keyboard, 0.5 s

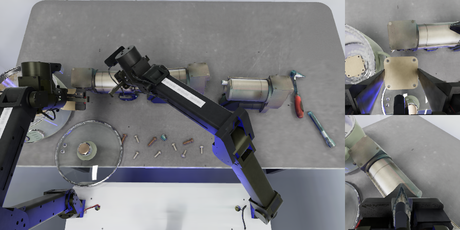R -173 716 416, -53 71 47, 66 -1 75, 0. L -319 691 315, 4 90 43, 100 0 -7, 70. Camera 861, 0 94 35, 100 0 0

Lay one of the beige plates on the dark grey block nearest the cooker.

R> d2 f6 s2 L> d15 f2 s2 i1 q2 x15
